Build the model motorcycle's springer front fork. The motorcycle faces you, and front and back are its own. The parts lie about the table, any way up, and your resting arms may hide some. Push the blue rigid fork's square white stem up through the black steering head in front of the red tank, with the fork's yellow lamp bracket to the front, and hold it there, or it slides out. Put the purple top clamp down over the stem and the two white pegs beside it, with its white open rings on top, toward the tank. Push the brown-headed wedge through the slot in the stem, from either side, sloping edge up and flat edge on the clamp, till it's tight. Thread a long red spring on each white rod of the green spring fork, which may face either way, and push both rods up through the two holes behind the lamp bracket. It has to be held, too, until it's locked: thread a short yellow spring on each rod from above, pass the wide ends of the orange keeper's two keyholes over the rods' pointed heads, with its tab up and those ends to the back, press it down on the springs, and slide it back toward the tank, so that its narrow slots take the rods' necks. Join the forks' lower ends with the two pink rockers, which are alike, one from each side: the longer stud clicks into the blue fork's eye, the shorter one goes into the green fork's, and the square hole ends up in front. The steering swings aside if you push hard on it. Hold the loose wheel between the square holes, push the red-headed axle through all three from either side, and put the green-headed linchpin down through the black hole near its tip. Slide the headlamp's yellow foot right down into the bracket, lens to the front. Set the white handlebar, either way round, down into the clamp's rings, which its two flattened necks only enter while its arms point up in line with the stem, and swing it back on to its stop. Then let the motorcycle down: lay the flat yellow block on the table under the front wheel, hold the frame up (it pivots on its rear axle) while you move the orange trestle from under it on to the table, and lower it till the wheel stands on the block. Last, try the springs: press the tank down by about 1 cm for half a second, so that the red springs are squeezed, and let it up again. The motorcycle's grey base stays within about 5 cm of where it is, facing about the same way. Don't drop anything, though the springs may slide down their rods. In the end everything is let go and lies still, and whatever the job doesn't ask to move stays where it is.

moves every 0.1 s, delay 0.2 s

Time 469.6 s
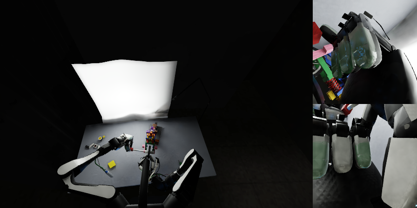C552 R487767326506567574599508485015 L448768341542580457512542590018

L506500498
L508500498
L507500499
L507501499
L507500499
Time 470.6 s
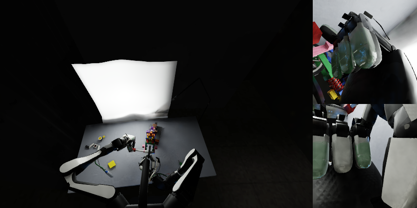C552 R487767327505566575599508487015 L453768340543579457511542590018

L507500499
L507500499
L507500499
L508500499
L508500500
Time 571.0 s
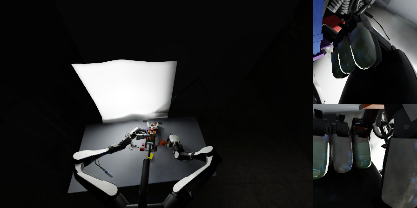C552 R529790363416549523474501403014 L484752366599488508499549587018

R503507500
R503507501
R503507500
R502504500
hold
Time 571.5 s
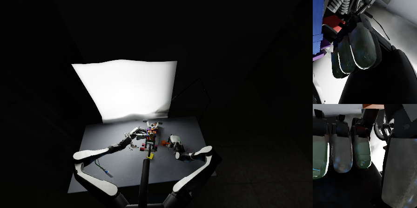C552 R531793363416550523474501403014 L484752366599488508499549587018

hold
R501498502
R501498502
R501499501
hold
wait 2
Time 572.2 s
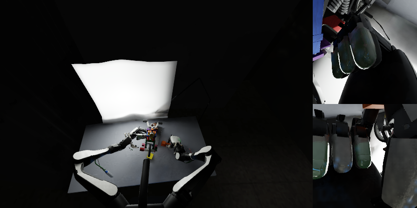C552 R531794362416550523475501403014 L484752366599488508499549587018

hold
R500500501
R500501502500501500490
R499502502500502500490
R497501503
R496502502499502501490
R497502502
R499501501
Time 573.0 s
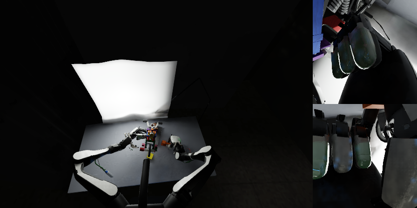C552 R531794363417550525472501404014 L484752366599488508499549587018

hold
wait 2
R500500500500500500518 L499502500501499500490
R500499501500500500518 L498504500502499500490
R500499501500500500513 L499504500503499499490
R500500501500500500509 L499503501504499499490
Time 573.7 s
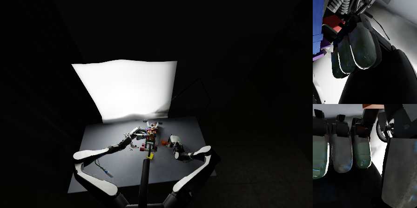C552 R531794364417549525472501404016 L484752366599488508499549587018

R502494499500500500506 L499504500504500500490
R503487497500500500505 L499504499504500500490
R505480497500500500505 L499505499505500500490
R506477498500500500505 L498505499506500500490
R505485499500500500505 L498506498506499500490
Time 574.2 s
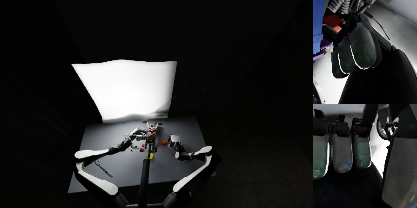C552 R531791364417549526471501404022 L483753365599485508500545589018

R503493500 L498507498507499500490
L498508497507499499490
R499500498 L498508497507500499490
R499500498 L498508497507500499490
R498500498 L498509497508500499490
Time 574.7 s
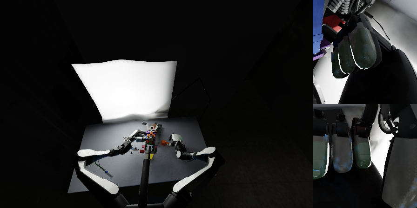C552 R533787364417550526471502404023 L483757362598482507501538592018

L498509497507499499490
L499509497507499499490
L499509497506500500490
L499508497504500500490
L500506498
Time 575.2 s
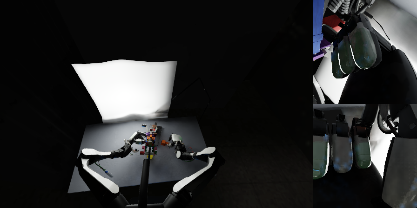C552 R533787363417549526471501404023 L482761360598480505502529596018

L500507497503500500490
L500509496503500500490
L500507497
L500507497502500500490
L500508497503501500490
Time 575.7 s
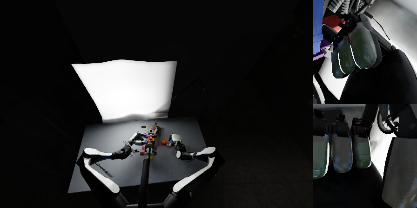C552 R533787363417549525471501404023 L482763359598479504502524597018

L500507497
L500505498
L500504498
L500504498
L500504498
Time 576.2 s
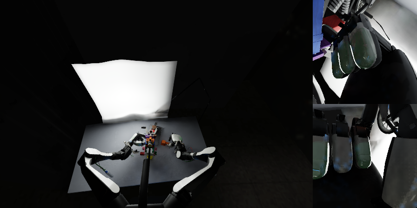C552 R533787363417549525471501404023 L482764359597477503502522597018

L500504498
L500504499
L500504499
L500503499
L500503499
L500503499
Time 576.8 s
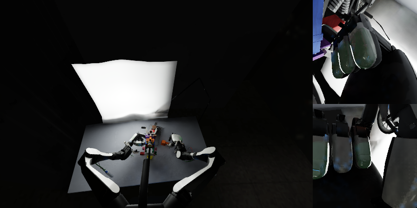C552 R533787363417549525471501404023 L482764359597477503502521598018

L500502499
L500502499
hold
R507493509502503499500 L500501500500500500517
R514485518504507498500 L500501500500500500517
R514474520499512494489 L500501500500500500514
R511466517493515491489 L501501499499500500509
R484462517489508495486 L493499499499500500506
R463464518487500497490 L484497501500500500505
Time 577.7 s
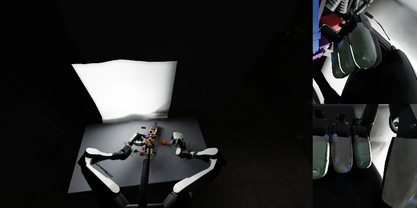C552 R539782367427560533461502408021 L481764359597478503502520598025

R453466537489497498489 L473493500500500501505
R455467555491498496495 L466490499500501501505
R462469560492502494500 L467485499
R465471555491505494500 L471481498
R464474541488505495500 L480484497
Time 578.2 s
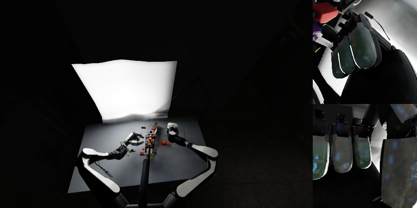C552 R529769381439578516460487409000 L471761359597477503502522598027

R463475530486506496500 L487490497
R460476515484506497500 L495496498
R457476505483505498500 L499499498
R453477492482503501500 L501500498
R452478484482503502500 L501500498
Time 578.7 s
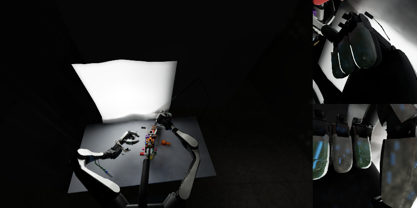C552 R517759395449586499451469419000 L464756359598478503502520598027

R456484478484502503500 L502500498
R460490476486501503500 L501500498
R472500481491499501500 L501501499
R483508487496500500500
R493508493
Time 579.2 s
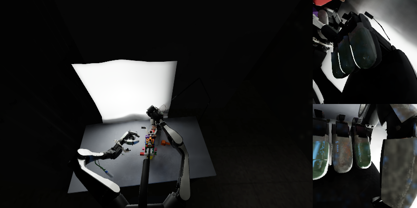C552 R498751386445580477451446431000 L464756359597478502502521598027

R500505496
R501501499
hold
hold
R500509497
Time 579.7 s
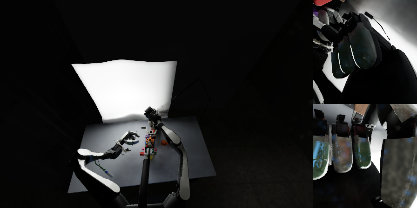C552 R495753383445579474452444432000 L464756359597478502502521598027

R499517495
R500515495
R500511495500500499500
R499509494
R498509493501500499500
R499508493502499498500
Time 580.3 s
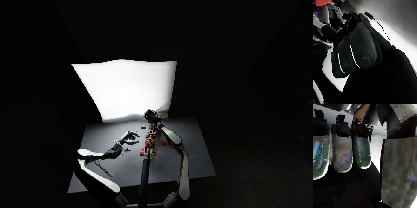C552 R494758381445580475450445433000 L464756359597478502502521598027

R501507494
R501508494
R501509493500500499500
R500510493
R500511491500499499500
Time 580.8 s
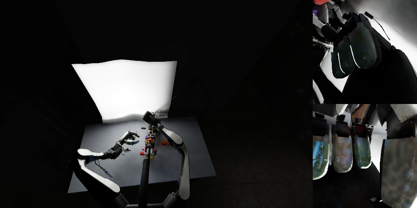C552 R493759380447582478450449431000 L464756359597478502502521598027

R500512490500500499500
R500513490500500499500
R500512491
R501511492497499499500
R501511492497499499500
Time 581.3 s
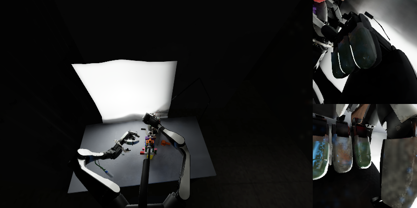C552 R493760379447583482449452429000 L464756359597478502502521598027

R501511492497500499500
R501511493497500499500
R501511493497500500500
R500510493497500500500
R501510493497500499500
R500510493497500499500
R500510493497500500500
R500510493497500500500
R501510493497500499500
R500503498497500500500
R499495504498500501500
R499494506498500502500
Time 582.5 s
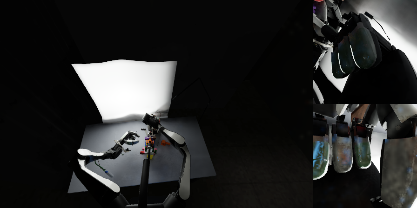C552 R493760379447583482449452428000 L464756359597478502502521598027

R499494506497501502500
R499496504495501502500
R499496505496501502500
R501491507497501501500
R504485508
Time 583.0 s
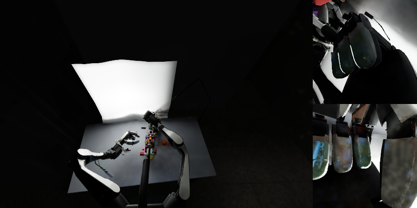C552 R494759381446581476450447431000 L464756359597478502502521598027

R508476513501500500500
R512471518502499499500
R530485522505497492514
R545501523508494486506
R553513507503495487511
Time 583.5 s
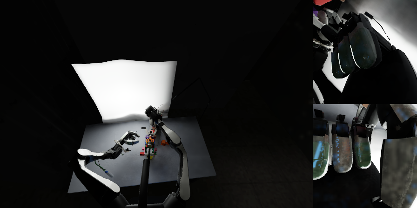C552 R499750386449582474451448430000 L464756359597478502502521598027

R557518491497499490511
R554510476494500496521
R550501468494500501519
R535491461497501509527
R523485457501501514522
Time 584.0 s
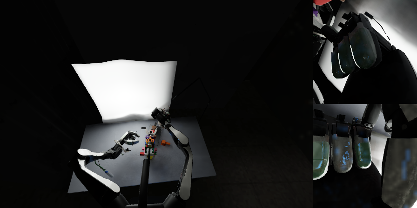C552 R521754384464589472449456426011 L464756359597478502502521598027

R518491458501504513523
R519499461499508509517
R518505472497508504514
R515506482497505501510
R508504492499502500507
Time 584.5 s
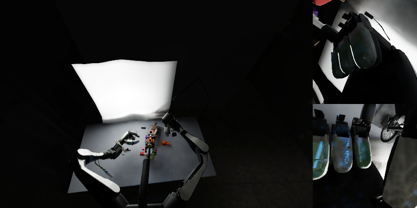C552 R530751366446580474452446431035 L464756359597478502502521598027

R503502497500501500506
R500501499500501500505
R500500499500500500505
R500500500500500500505
R500500500500500500505
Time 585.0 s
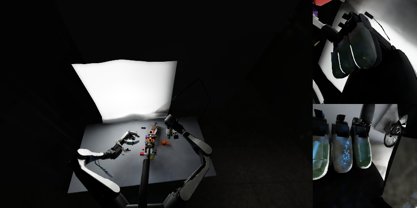C552 R532752363445580475450445433039 L464756359597478502502521598027

R500500500500500500505
R500500500500500500505
R500500500500500500505
R500500500500500500505
hold
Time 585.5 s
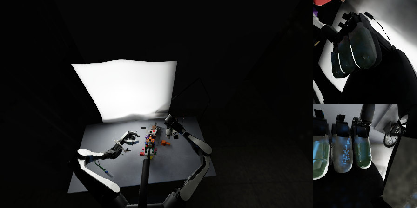C552 R532752363445580475450445433039 L464756359597478502502521598027

hold
hold
hold
hold
hold
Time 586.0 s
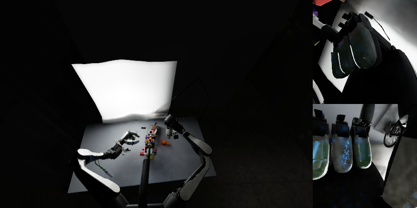C552 R532752363445580475450445433039 L464756359597478502502521598027

hold
hold
hold
hold
hold
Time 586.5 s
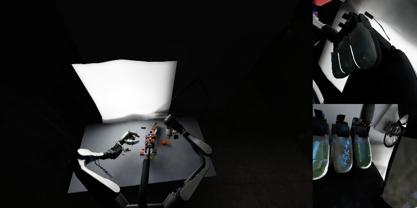C552 R532752363445580475450445433039 L464756359597478502502521598027

done
